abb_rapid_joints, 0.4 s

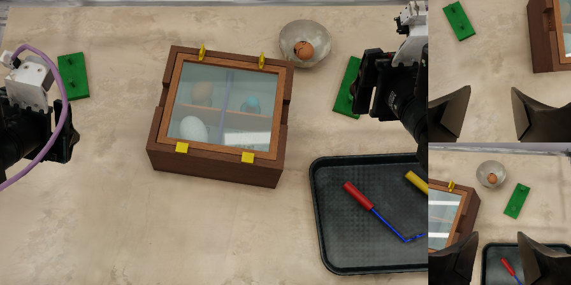R joints 11 67 68 -32 5 4, 349 -256 271, 85 6 -53, 7 -100 -1, 59. L joints -2 62 55 -33 10 9, 309 270 202, 74 -20 -65, -26 -97 0, 60. Camera 0 2 855, 40 0 -92, -1 -100 0
T_ROB_R: MoveAbsJ [10.5,66.8,67.6,-32.0,4.9,3.7], vmax, fine, tool0;
T_ROB_R: g_MoveTo 58.9;
T_ROB_L: MoveAbsJ [-2.0,62.4,54.8,-33.1,10.3,8.8], vmax, fine, tool0;
T_ROB_L: g_MoveTo 59.8;

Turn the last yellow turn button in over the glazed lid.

T_ROB_R: MoveAbsJ [6.6,63.7,65.5,-36.0,-0.4,-0.6], vmax, fine, tool0;
T_ROB_R: g_MoveTo 59.6;
